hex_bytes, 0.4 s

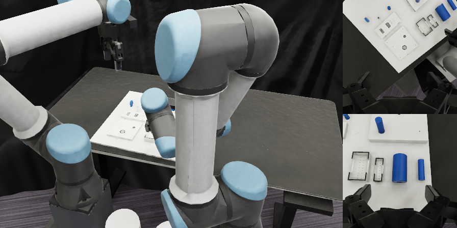R -8 765 931, 14 86 48, 95 1 -30, 85. L -203 536 1055, -2 100 -1, 52 0 -85, 85. Camera 840, 0 58 81, 100 0 0

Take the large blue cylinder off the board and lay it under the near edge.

8148068657EA7FC81F757800800800800800800004
